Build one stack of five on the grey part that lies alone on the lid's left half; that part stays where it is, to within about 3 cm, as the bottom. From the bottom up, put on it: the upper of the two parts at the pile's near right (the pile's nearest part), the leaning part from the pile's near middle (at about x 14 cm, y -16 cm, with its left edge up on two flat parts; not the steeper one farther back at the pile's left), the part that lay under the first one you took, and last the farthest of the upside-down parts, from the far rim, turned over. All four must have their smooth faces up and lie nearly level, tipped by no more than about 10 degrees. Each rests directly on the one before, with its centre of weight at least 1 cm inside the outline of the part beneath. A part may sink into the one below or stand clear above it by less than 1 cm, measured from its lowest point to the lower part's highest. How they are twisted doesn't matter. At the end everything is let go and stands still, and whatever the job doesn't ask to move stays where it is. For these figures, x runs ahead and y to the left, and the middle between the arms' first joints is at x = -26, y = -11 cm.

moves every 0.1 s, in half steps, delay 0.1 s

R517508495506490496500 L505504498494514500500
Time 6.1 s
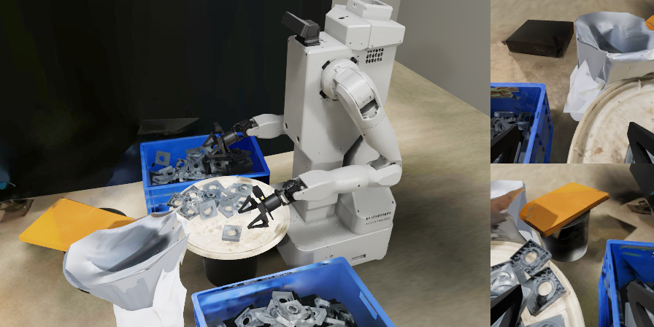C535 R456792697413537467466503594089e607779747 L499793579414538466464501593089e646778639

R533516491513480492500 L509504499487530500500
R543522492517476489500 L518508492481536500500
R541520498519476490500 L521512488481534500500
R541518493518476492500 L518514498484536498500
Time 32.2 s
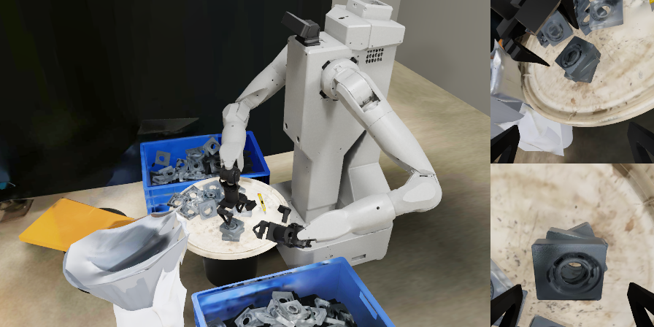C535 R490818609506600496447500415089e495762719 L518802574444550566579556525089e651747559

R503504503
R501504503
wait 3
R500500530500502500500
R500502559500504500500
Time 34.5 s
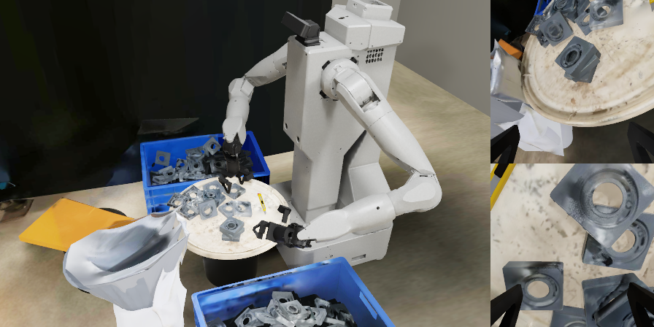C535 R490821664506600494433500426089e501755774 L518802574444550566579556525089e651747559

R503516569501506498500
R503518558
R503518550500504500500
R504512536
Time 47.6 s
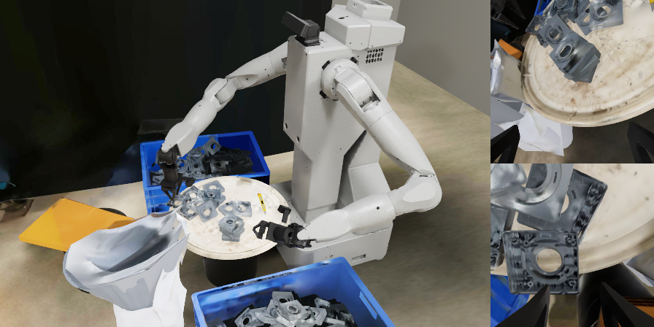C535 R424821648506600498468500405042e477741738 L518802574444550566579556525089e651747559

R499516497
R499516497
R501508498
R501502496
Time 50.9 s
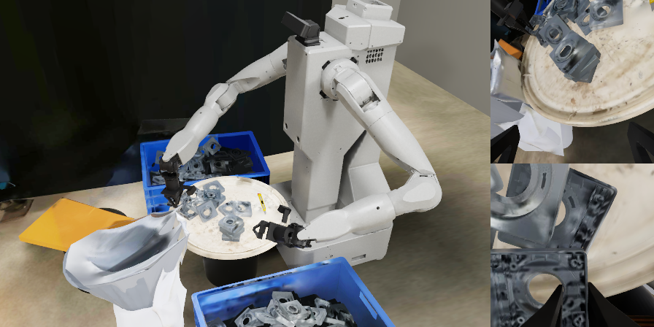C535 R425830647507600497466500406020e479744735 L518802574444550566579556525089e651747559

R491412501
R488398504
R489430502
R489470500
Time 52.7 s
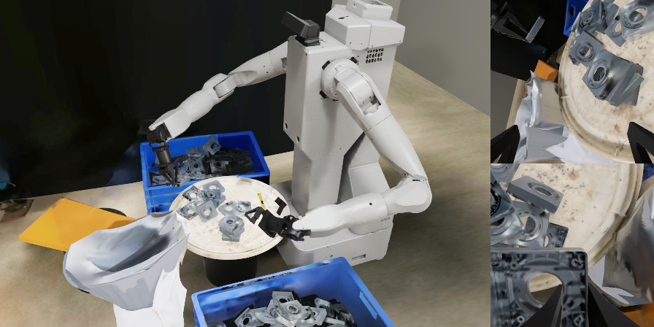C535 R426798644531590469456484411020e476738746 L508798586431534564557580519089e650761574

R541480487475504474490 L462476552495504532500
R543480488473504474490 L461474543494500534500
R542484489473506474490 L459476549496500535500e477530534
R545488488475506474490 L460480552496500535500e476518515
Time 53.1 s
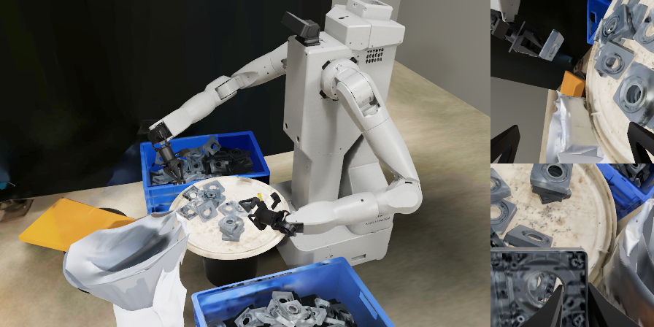C535 R435792639547572449449476418020e480743749 L499792598425517564533593515089e646769584

R545490486475504474490 L462486546491502531500
R547488483473504474490 L458482534493500531500
R547488483473504474490 L456482546497500533500e461520509
R547488483473504474490 L457488555497502533500e460510486
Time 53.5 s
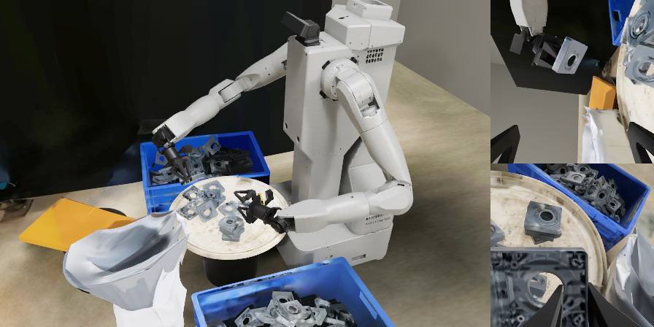C535 R444788636557552436440472425020e485749751 L491789608423501564510599511089e640774589

R547490481473504474490 L459494543491502531500
R548488479473506474490 L451490523490498533500
R548488479475504476490 L453488532494498530500e447512488
R541492485478502479490 L462496542496500524500e452506479
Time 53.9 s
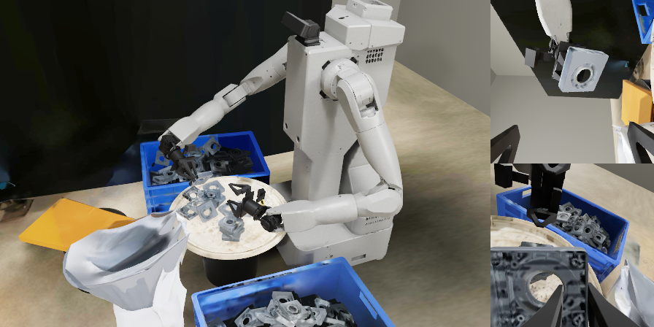C535 R450785633561530427433470432020e490754752 L485787615425488565490599506089e633777590

R532494488483502483490 L472500526495502520500
R518496492491502490490 L477498494495498513500
R515496493492502493490 L480498501497498509500
R513492492490502492490 L483498511499500510500
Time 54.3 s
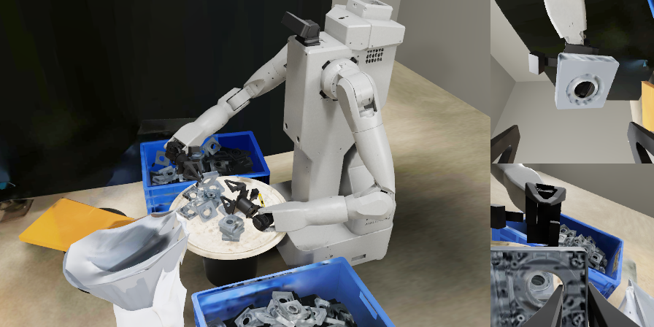C535 R457784631562514423428471437020e496759752 L479787622428479566475597504089e625778588

R514488490490502492490 L485502518499500510500e479502494
R516496491492500493490 L486504514499500508500e481502493
R515498493492500493490 L487498508497500508500
R513496494491502495490 L485500501497500508500
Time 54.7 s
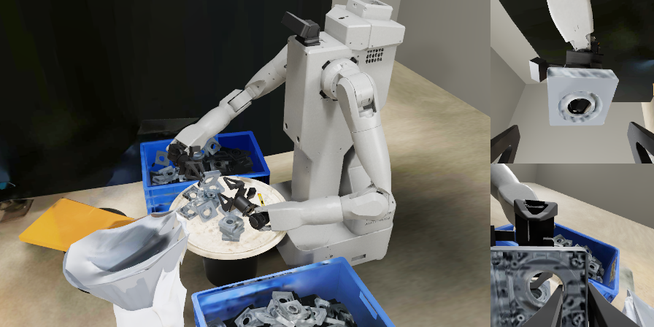C535 R459782630561506421426471440020e497761752 L476787626430475566469595504089e621779588

R512496496493502495490 L485498505497500508500
R510498497495500496490 L489500507498498506500
R505498498 L495500507
R501496496
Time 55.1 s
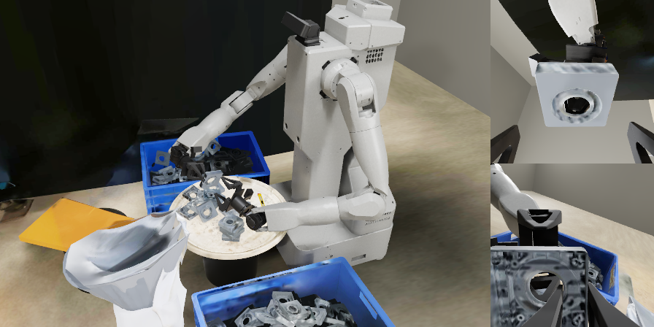C535 R461782629561501421424472441020e499763752 L474786626430473566465594502089e619780588

R501496498 L500504500
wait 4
L488496510497498501500
L478492520497494503500
L478492520499496504500
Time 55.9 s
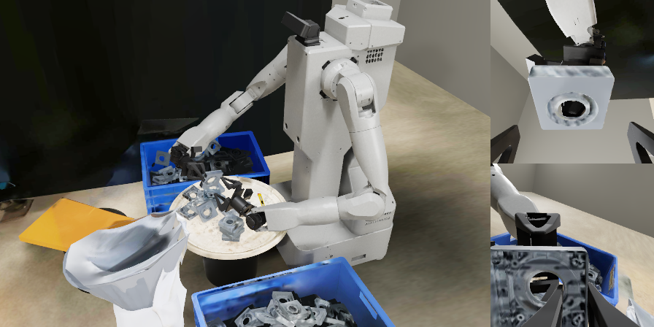C535 R461781629561500421424471441020e499763752 L473787627429473565464593500089e618780589

L481490519
L482492515
L483490511497498501500
L489494507
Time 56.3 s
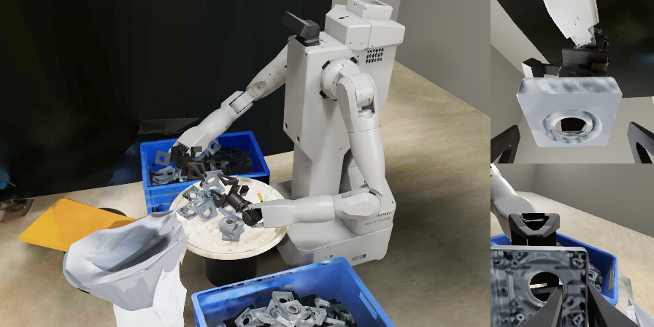C535 R461781629561500421424471441020e499763752 L469785631429472565463593499089e615782592

L491494507
L490494511
L488492510
L491492507
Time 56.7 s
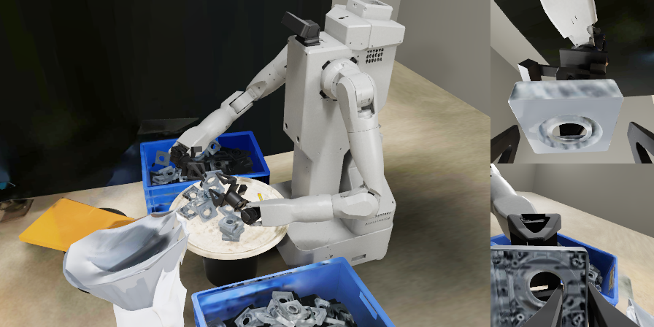C535 R461781629561500421424471441020e499763752 L468785632429473564463593498089e614782592

L492496506
L492496506
L494498504500500500465
L497498503502500501465
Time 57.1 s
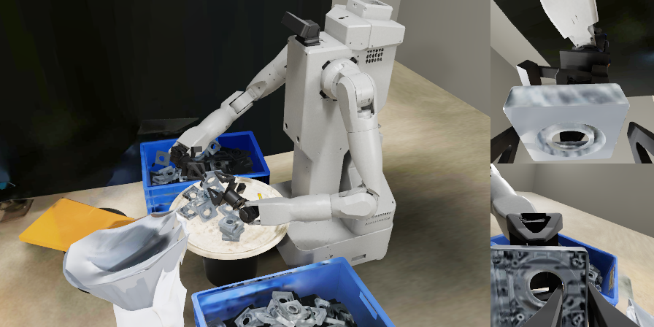C535 R461781629561501421424471441020e499763752 L467784633429472564463593499083e613783593

L497500501501500498479
L498500499501500498479
L498500499500500500479
L498502499
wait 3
R500500500500500500525
R500500500500500500525
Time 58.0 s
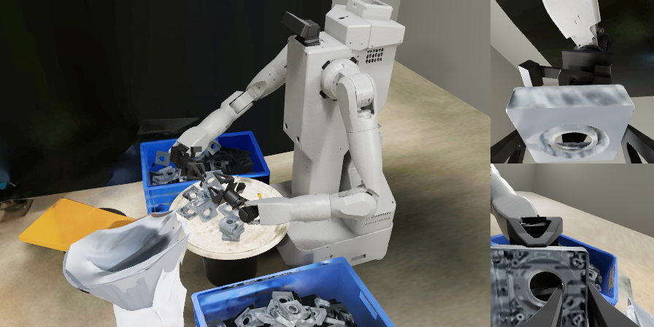C535 R461781629561501421424471442020e499763752 L466784633429472564462593499076e612783594

R502500501500500500519
L501494503
L501496503
hold
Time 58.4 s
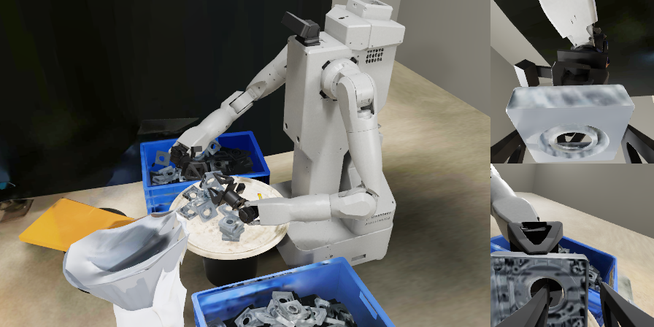C535 R461781629561500421424471442042e499763752 L466785633429472564463593499076e612783594

hold
R492502510 L519506483
R484502520 L537512467
R472500537 L540518465489498490490
R459502549 L534526465476496479490
R449502560502502501524 L530512477473498475490
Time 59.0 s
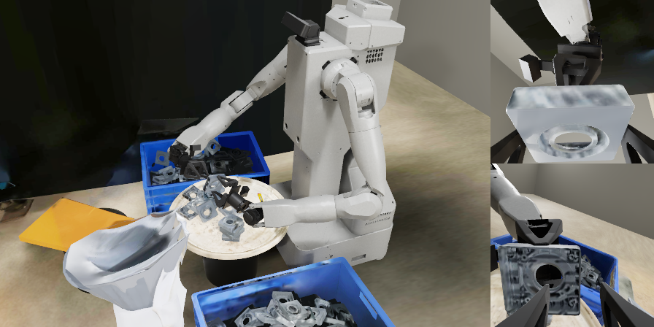C535 R460781631562499422425471441042e499763752 L470786630428476565465593496076e617781591

R448500562502502501524 L528506482473498475490
R453496553500502500537 L524506481470498477490
R459496545500502500525 L524508481470498477490
R479498524500500500514 L525512483471498475490
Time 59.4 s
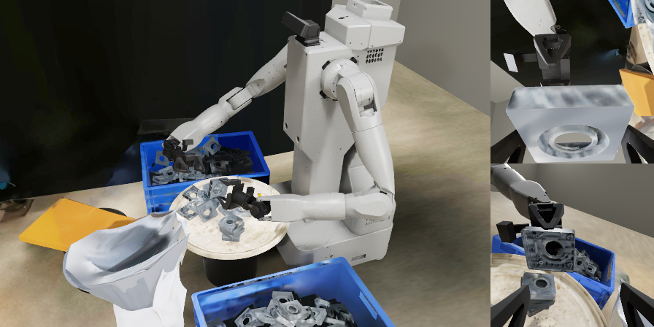C535 R450781644561500421424472441082e497760756 L475789625424507564484595472076e624776583

R491498507e485482512 L523512483473498475490
Re485482512 L522510485472498477490
R496496501 L521510482472498477490
R490490503 L521510484473498475490e500478460
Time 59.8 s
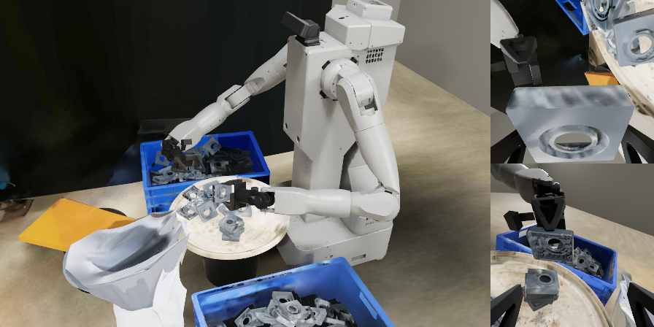C535 R449782646562500422424473440089e495758757 L479793621426534558502588452076e627773578

R493494502 L519512483471498475490e493478459
L517512483470498477490
Re490486509 L512508483471498479490
Re490484511 L510510489472498477490
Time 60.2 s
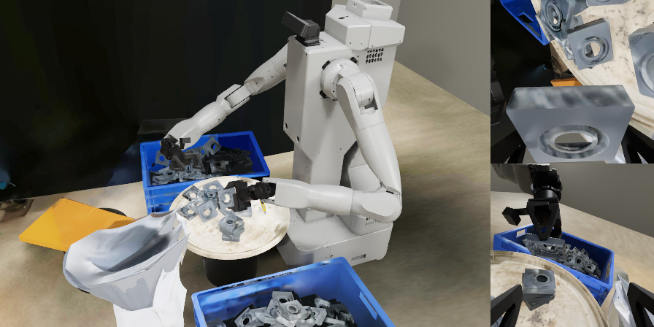C535 R448781646561499421424472441089e495757758 L483797617433559546520573435076e626770572

R495496502 L512514491472498477490e466490471
R493494502 L507514492472498477490e460488469
L505514485470498477490
R506506500 L499512480469498478490
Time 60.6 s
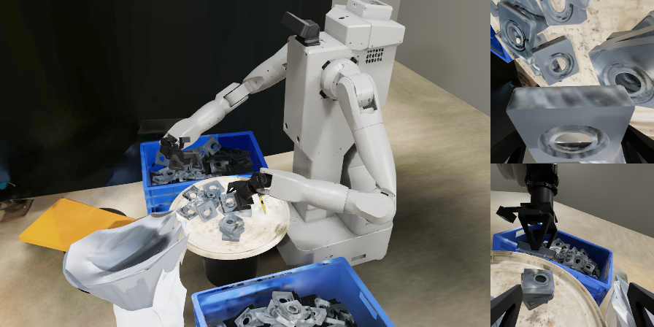C535 R447780646561500421424471441089e494755758 L487803616446579530533553422076e620769569

R504504499 L498514493471498479490
L501520503474498478490
Re490488509 L500520500475498476490e441504498
Re490486509 L497522497473498475490e436502496
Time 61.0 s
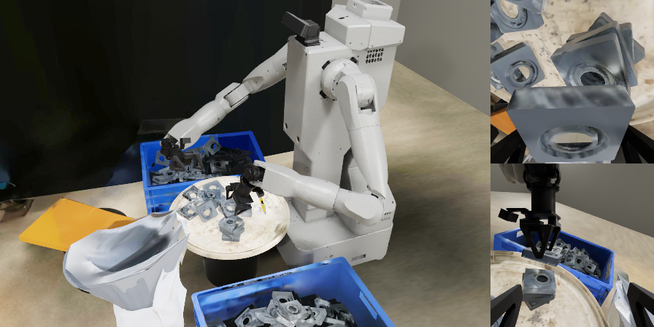C535 R448781646561499421424472441089e493755759 L488807614460591510542528414076e611771570

R495496502 L491516490469496478490
R496494501 L488520485473494482490
L491528501480498484490
R504506499 L496538505491500490490e470494494
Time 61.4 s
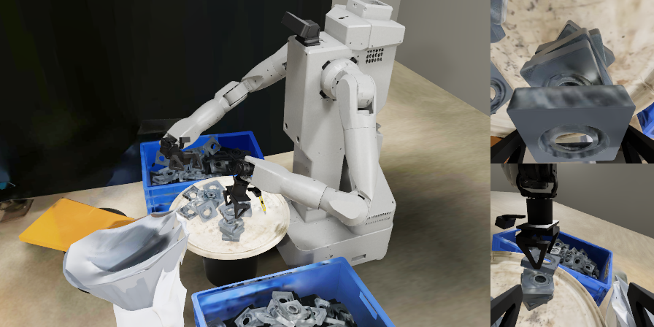C535 R447780646561500421424471442089e492754759 L488811612475596491546503411076e600773571

R503504499 L497542501e488488481
L496534486
L495524477
L497518490
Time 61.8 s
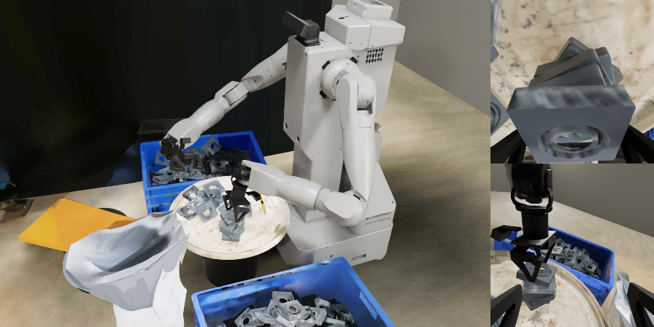C535 R448781646562500421424472441089e492754759 L488819614478597489545500411076e597772571

Re494490506 L499514496
Re494490506 L501508496500500500515
R497498503 L501506496500500500515e499494491
R497496503 L501504496500500500513e497494490
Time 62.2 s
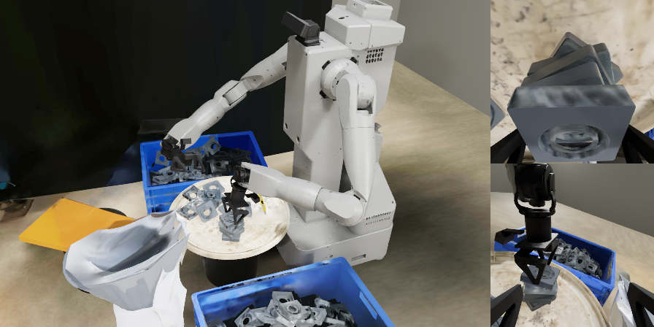C535 R448781646561500421424472441089e491753760 L487821613477597489546500411082e597772571

L502504494
R503504499 L498500493
R503504499 L499500496
hold
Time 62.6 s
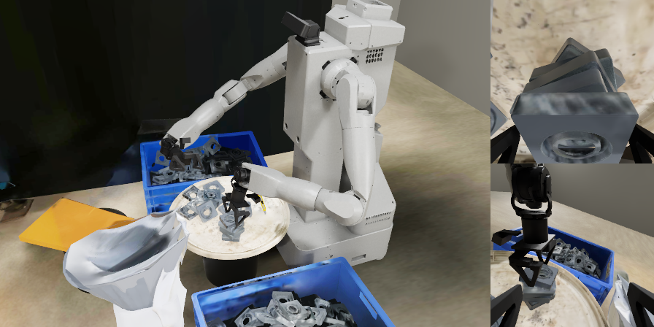C535 R448781646561500421424472441089e491752760 L488822613478597489545500411089e597772570

L503484499
L504468499
L503448503
L502442505
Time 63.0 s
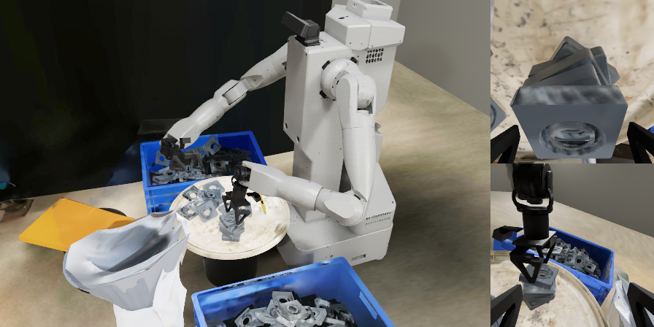C535 R448781646561500421424472441089e491752760 L489818613478597488546499411089e596771569

L504446508e485482476
L503470503e486480474
L501474498
L503474499
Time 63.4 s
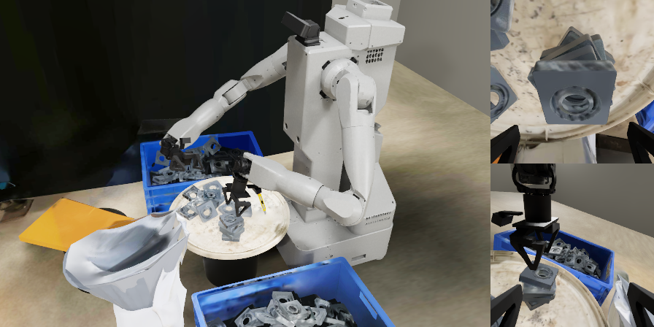C535 R448781646561500421424472441089e491752760 L488809613477597488546500411089e594769566

L504474506
L502478505e485480476
L501480503e481474470
L498478495
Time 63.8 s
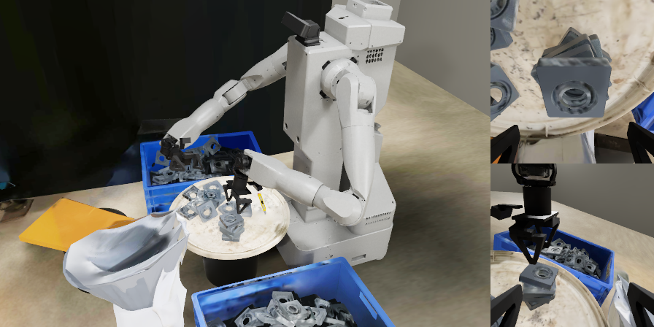C535 R448781646561500421424472441089e491752760 L490806614478597489546500411089e593767564

L499478497
Re495492507 L503484503
Re495492507 L502488505e485478476
R497498501 L501494504e485478478
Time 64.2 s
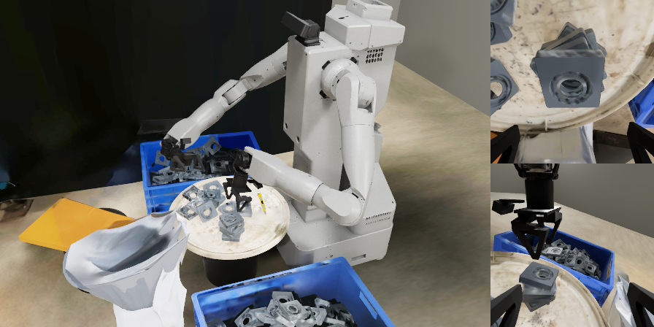C535 R449782646562499421424472441089e491752760 L490803614478597488546500411089e591764560

R495496502 L498492495
L496492492
hold
L501500503
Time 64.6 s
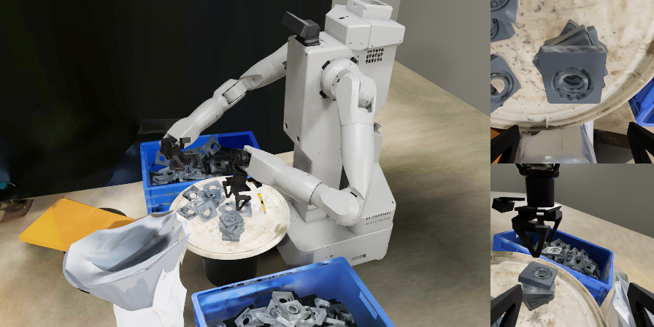C535 R448781646561500421424472441089e490751760 L489801613477597489546500411089e590762558

L501500503
hold
hold
hold
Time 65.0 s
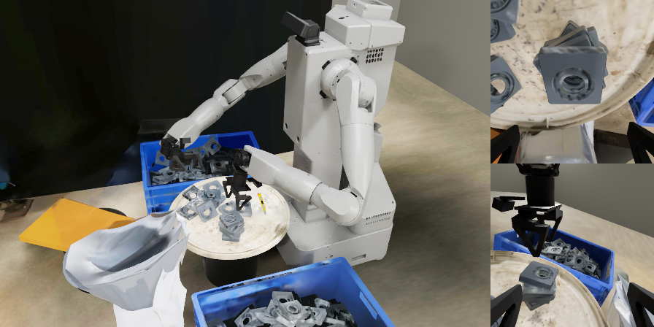C535 R448781646561500421424472441089e490751760 L489801613477597489546500411089e590762558

hold
hold
hold
hold
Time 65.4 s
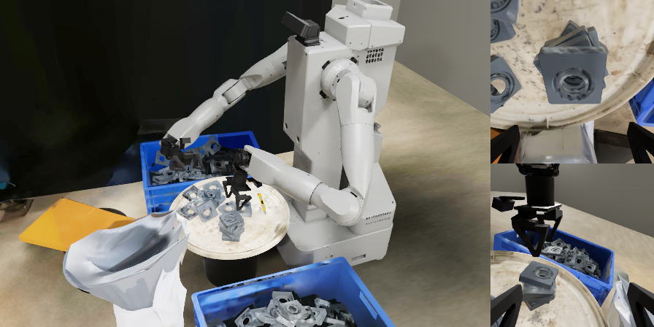C535 R448781646561500421424472441089e490751760 L489801613477597489546500411089e590762558

hold
hold
hold
hold
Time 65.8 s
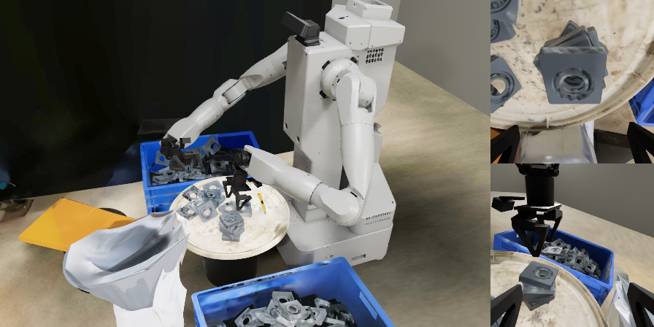C535 R448781646561500421424472441089e490751760 L489801613477597489546500411089e590762558

done
